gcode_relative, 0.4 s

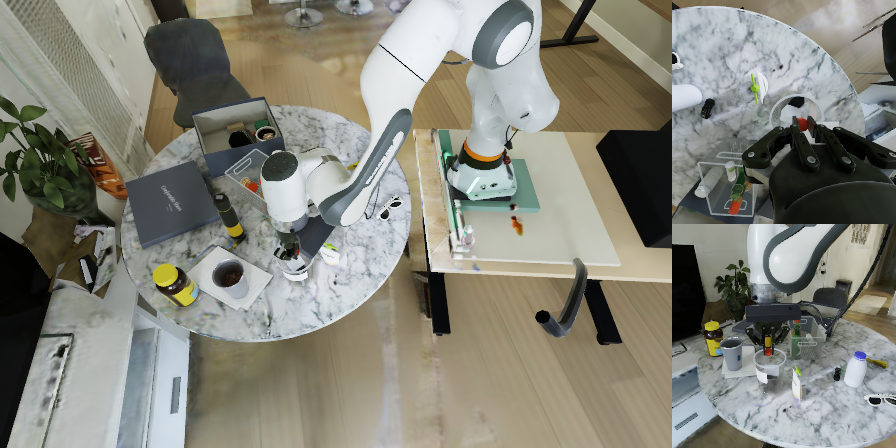R 532 350 170, 0 0 -100, 48 88 0, 23. Camera 397 767 967, 3 -54 -84, -100 -6 0

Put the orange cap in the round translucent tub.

G91 G1 X1.3 Y1.5 Z-39.3 A0.0 B0.0 C0.0 S0.0
